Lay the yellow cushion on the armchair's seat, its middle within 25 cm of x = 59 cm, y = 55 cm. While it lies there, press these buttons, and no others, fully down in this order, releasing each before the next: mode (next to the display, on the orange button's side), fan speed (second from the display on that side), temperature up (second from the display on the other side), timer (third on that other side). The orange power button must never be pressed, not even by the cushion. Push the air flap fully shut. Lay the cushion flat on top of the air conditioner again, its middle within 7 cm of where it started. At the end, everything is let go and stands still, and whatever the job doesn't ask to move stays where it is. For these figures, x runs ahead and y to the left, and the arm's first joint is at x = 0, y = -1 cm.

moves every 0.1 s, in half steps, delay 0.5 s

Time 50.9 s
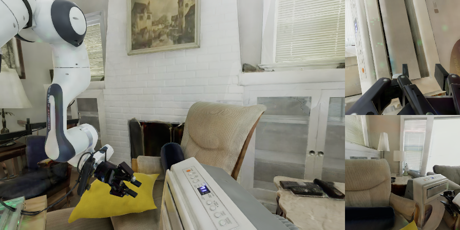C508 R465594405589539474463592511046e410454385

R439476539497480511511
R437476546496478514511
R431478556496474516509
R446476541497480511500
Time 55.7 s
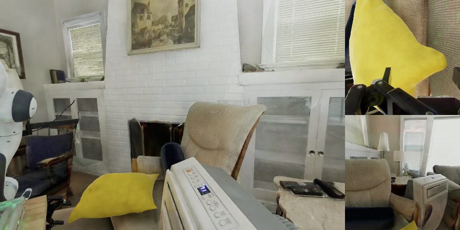C508 R373649447578540548465592480088e361512386

R499494482498508492500
R499492482496508495500
R499492482496508495500
R497492482496506495500
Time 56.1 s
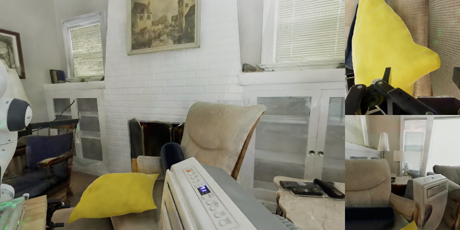C508 R373652447579535550469594484088e359519383

R498494486497504497500
R500498492
R501500496
hold
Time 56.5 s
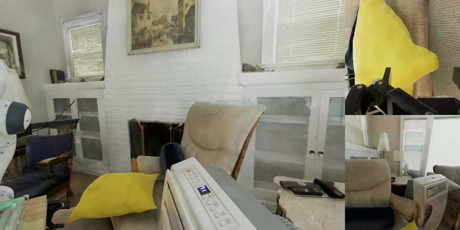C508 R373652446580533549470594485088e358521382

hold
hold
R518502511501502498500
R534504521503500495500
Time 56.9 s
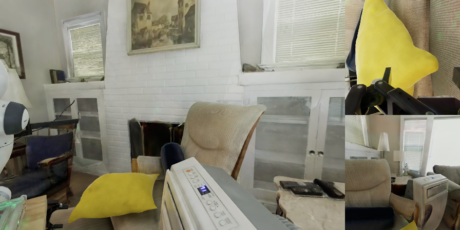C508 R372651445582532547472595485088e357521382

R545506532504500493500
R554508540504500493500
R555510544505498490500
R553510545505498490500e512538490
R541508540505496494500
R530508531503496497500
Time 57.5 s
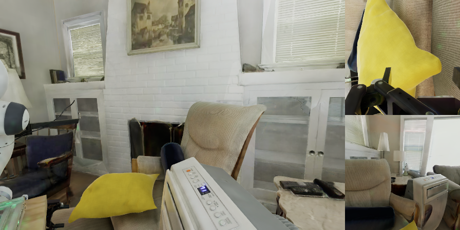C508 R374651446583530547473595485088e358522382

R513504521504496499500
R503498516504496499500
R500492515503496497500
R500488513503496497500
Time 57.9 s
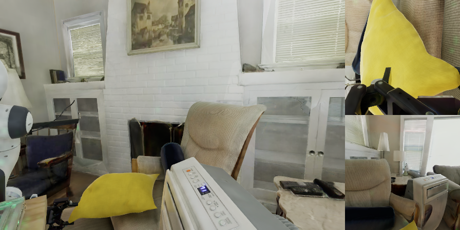C508 R383651451585525547478597488088e360525382

R502472514507496489500
R507458515510496484500
R507446517513496479500
R507442517513496479500
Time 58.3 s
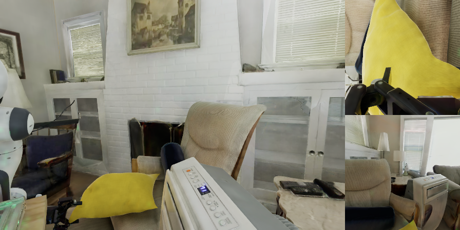C508 R386651453585523547480597489088e361527381

R507440517515496479500
R510438518514496477500
R511432522516496476500
R511428524516496476500
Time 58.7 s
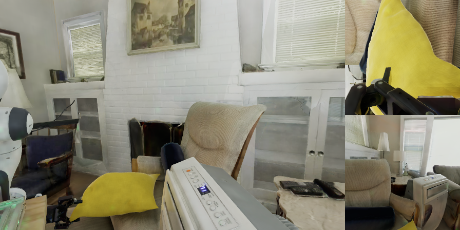C508 R387648453586519548484598491088e360527381

R510426526515496475500
R510424526515494475500e477498486
R504442522511494482500e479498487
R501462516509494487500
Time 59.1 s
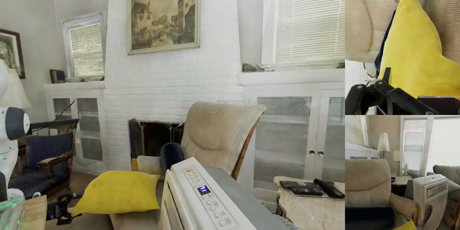C508 R388641454587507549494600496088e358527380

R497476511506496492500
R498484509503496495500
R498488509
R498488509
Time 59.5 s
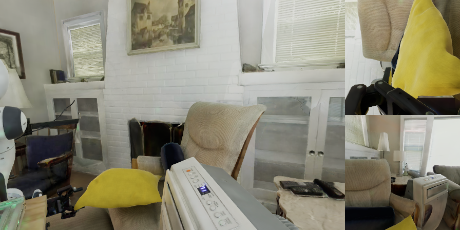C508 R391632456587495549505600502088e357527379

R498490509
R500492506
R501496502
hold
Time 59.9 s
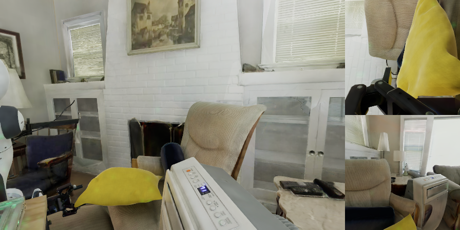C508 R391630457586491550508600504088e355527378

hold
hold
R503498503494502495500
R502496508487502491500
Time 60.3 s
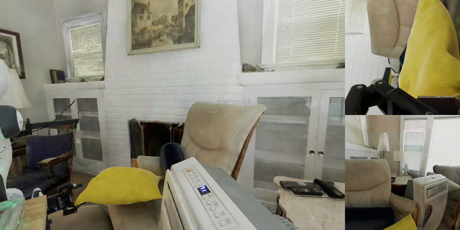C508 R390628458586490551509599505088e355527377

R503494511481504487500
R502494514478504484500
R500496513484504488460
R498500509489502493460
R497502505497502497460
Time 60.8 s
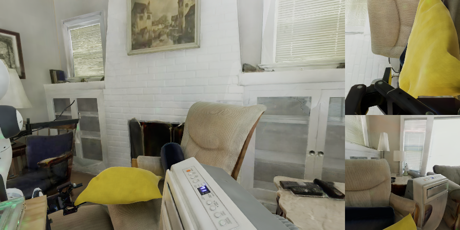C508 R390628458585489551510599504088e355527377

R499504504499500498460
R499504504500500500460
R499504502500500500460
R497504503500500500460
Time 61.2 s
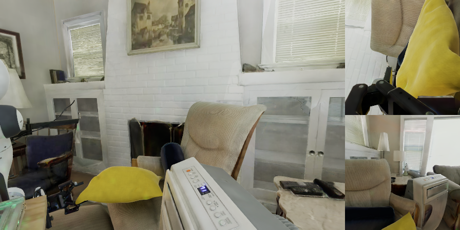C508 R391627459585488551517598494080e355527377

R499504502500500500460
R498504501500500500460
R498504501501500502461
R498502501501500502461
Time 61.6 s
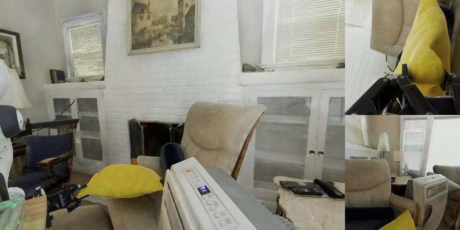C508 R391627460585488551518598493042e355527377

hold
hold
hold
hold
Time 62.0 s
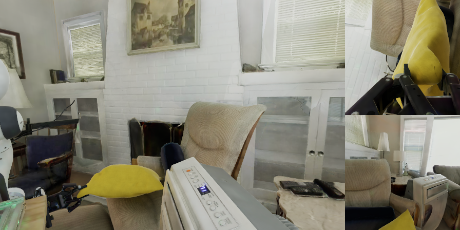C508 R391627460585488551518598493039e355528377

R498482499500500500490
R495464497501500498490
R493444496
R490426495503500495490
R491412492505500494490
R492400488504500493490
R495394485505500490490
R497390482507498489490
R499406484507498489490
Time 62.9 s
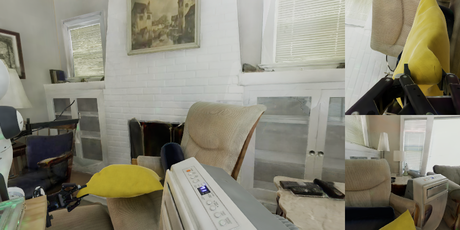C508 R390626460586488550518598493039e355527377

R501424483508498491490
R504440484508498491490
R504448484508498493490
R506452486508498493490
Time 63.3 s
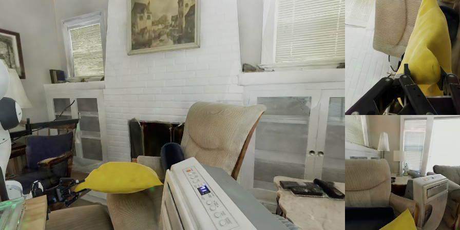C508 R388619460586488550518598493039e353520379

R504454486508498493490
R505460488507498494490
R505470490507498496490
R506482492505498496490
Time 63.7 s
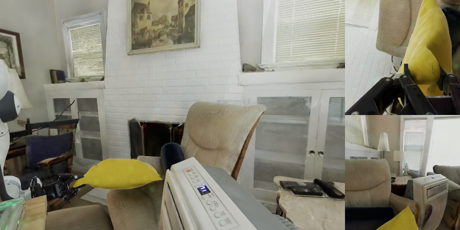C508 R387614460586487550519598492039e352515380

R507492496
R506500500
R505504503
R501504504
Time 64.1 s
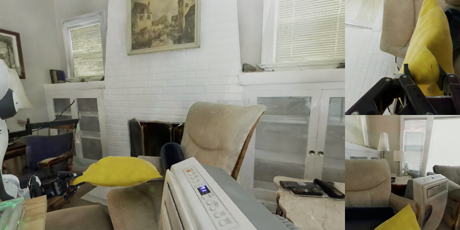C508 R387610459586485549521598494039e351512380

R499506504
R499506504
R499506504
R499506504
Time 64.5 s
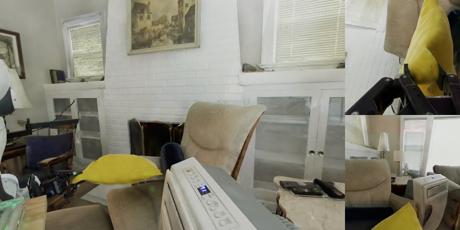C508 R388608458585483550522597496039e350510380

R499506504
R499506504
R499506504
R498462499498498515490
R496416493499496532490
R496374487499494544490
R498340478495494554490
R504322465496494549490
R506364458494494537490
R510368449497494530490
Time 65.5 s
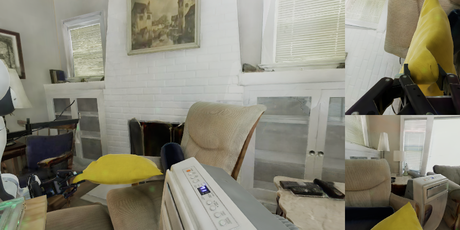C508 R388607458585483550521598497039e350507380

R510374443497492524490
R514366442497492518490
R520356442498494513490
R524350443501496510490
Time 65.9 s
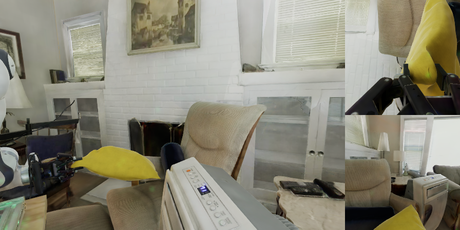C508 R387588460586499550502600499041e352481380

R540358440504504505490
R554366436508510498490
R574378428512522490490
R588390424516530483490
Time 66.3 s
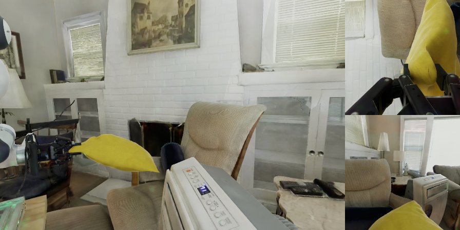C508 R389569455586505550493600502041e357458374

R591412427513532481490
R587430434513532481490
R569448446508528485490
R568458448507530488490
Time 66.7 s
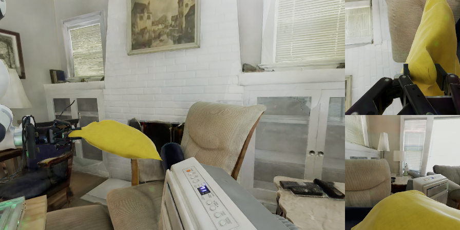C508 R395549450588503547493599507041e363443366

R570464448506532486490
R558472456505528488490
R562480456503532489490
R566490457500536487490
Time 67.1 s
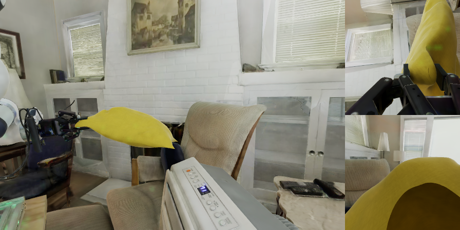C508 R408537441595491531504599516041e366439364

R556494464501532489490
R562502463498534488490
R566506461498538488490
R553506467497532489490
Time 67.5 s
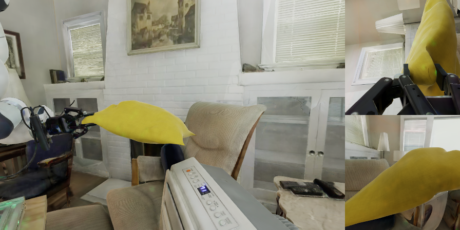C508 R419532434598485516512598518041e368439366

R558508464497536489490
R564510462496538487490
R553508467495534489490
R558512464495536489490
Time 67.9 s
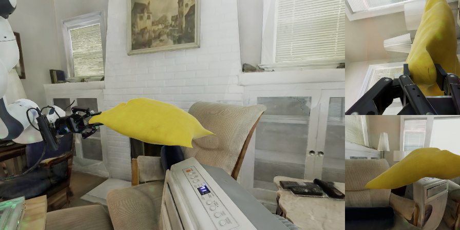C508 R429530428598481499519597517041e370441369

R563514460493538492490
R554512463493536492490
R559514459491538492490
R562518456492538494490
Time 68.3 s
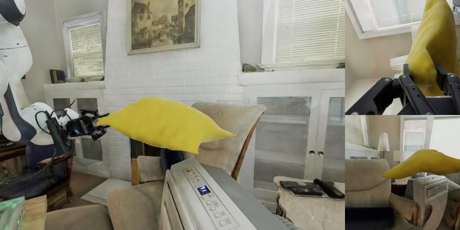C508 R439531422595476482527595514041e372446374

R557518460490536495490
R560520455491538497490
R561522452489538499490
R558524451489538499490
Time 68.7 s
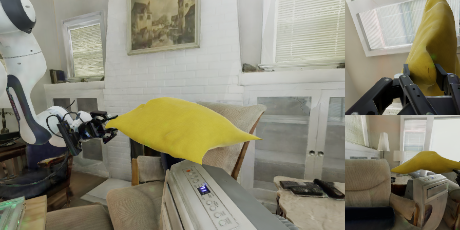C508 R449533416590473466533594510041e376450379

R562528448490536501490
R563530446490536501490
R564534441489536503490
R544526460489528505490
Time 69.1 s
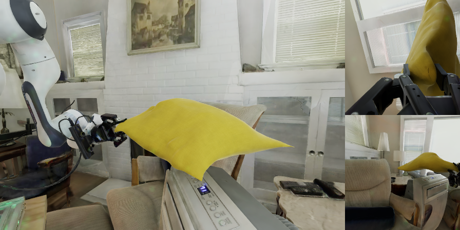C508 R459535409582470451537593505041e381455384

R546530457489528505490
R547532456492528507490
R555538448492532509490
R547532456492526509490
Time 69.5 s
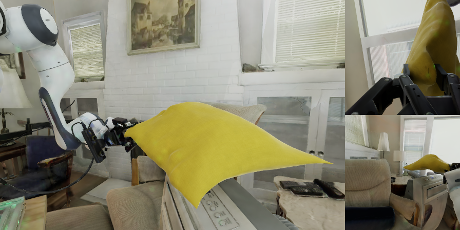C508 R470538401572469438538592498041e387460388

R549540456492526509490
R547544461494524508490
R542548465495522510490
R537546470495518510490
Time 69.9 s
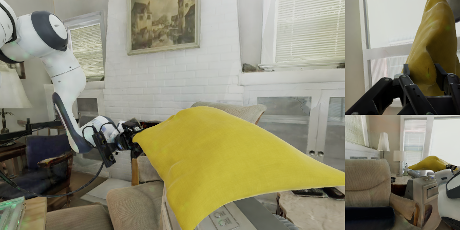C508 R477541394563469429538592493041e393465391

R525548480493514511490
R515548487493510511490
R507546494493506511490
R503544497493504511490
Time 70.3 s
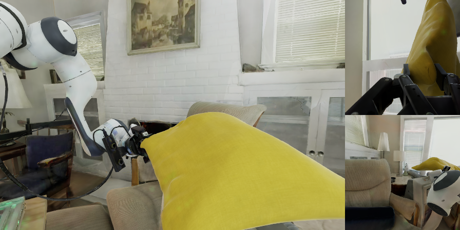C508 R484544387554468422537592488040e400469392

R503540497495504510490
R503538495495504510490
R504538493495504510490
R503538491495504510490
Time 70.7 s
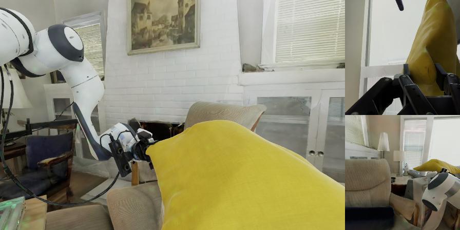C508 R488548384550468419536592486040e403474394

R503532491495504510490
R503528491495506510490
R503522491495506510490
R503520491495506510490
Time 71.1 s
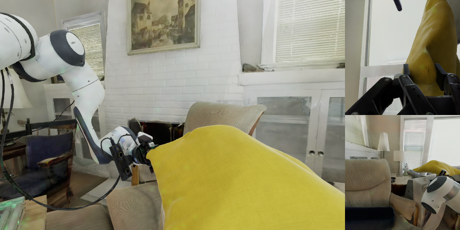C508 R488552385550468419536592486040e404477395

R503518489495506510490
R501518489495506510490
R499516490497504509490
R498512494498502507490
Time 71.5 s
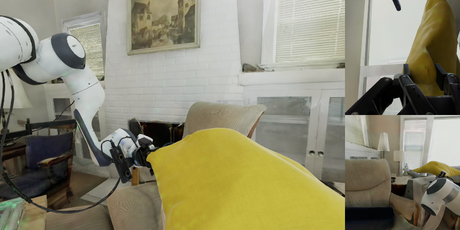C508 R488554385550468420536592486040e404479395

R499506498
hold
R501496504
R501496504
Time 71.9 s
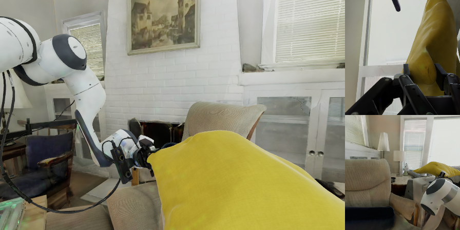C508 R489555384550468419534593484040e405480395

R501496502
R501496502
R501496502
R501496502
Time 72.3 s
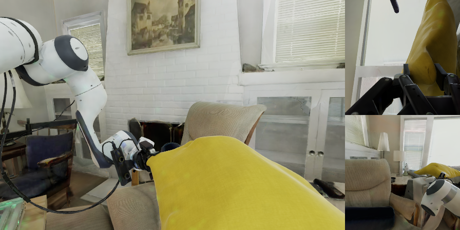C508 R489557383549469419531593483040e406480395

R501496502
R500496500
R500496500
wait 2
R498496499
R498496499
R493508504495496497490
R490518509493492496490
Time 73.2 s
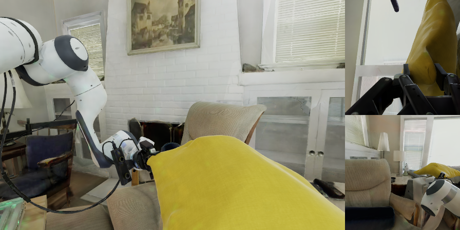C508 R489557384550469419532593483040e406481395

R486528515488488493490
R484532515487488491490
R487528512488490489490
R491528511491494490490
R496526507495496491490
R500524506497498490490
R501524504500500492490
R501524504500500492490
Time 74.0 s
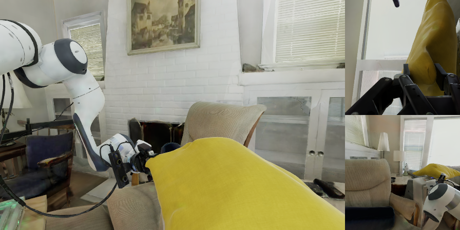C508 R487559385554466423532593482040e404483396

R501526502500502492490
R500524500500502492490
R499520498500502494490
R499516496500502494490
